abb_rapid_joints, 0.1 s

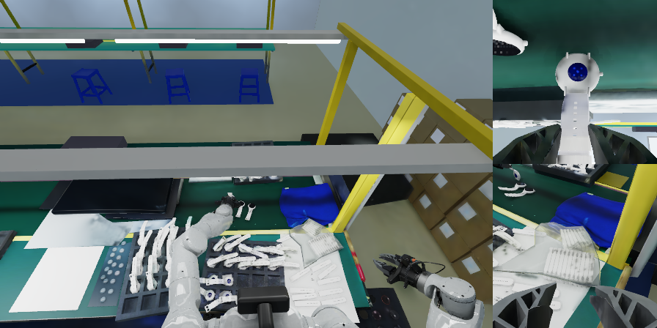R joints -146 -46 170 -101 33 26 78, 257 -511 273, 72 39 -57, 49 -87 3, 32. L joints 6 -80 48 -46 47 12 -16, 733 111 82, 88 -11 -47, 12 99 0, 19. Camera -82 51 1178, 71 -3 -71, -3 -100 1
T_ROB_R: MoveAbsJ [-146.2,-45.7,170.2,-100.8,33.3,25.6,78.1], vmax, fine, tool0;
T_ROB_R: g_MoveTo 31.9;
T_ROB_L: MoveAbsJ [5.7,-79.8,48.4,-46.3,47.5,11.5,-15.9], vmax, fine, tool0;
T_ROB_L: g_MoveTo 19.0;

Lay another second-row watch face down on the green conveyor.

T_ROB_R: g_MoveTo 31.7;
T_ROB_L: MoveAbsJ [3.9,-77.4,49.2,-52.5,48.2,14.2,-18.0], vmax, fine, tool0;
T_ROB_L: g_MoveTo 0.0;
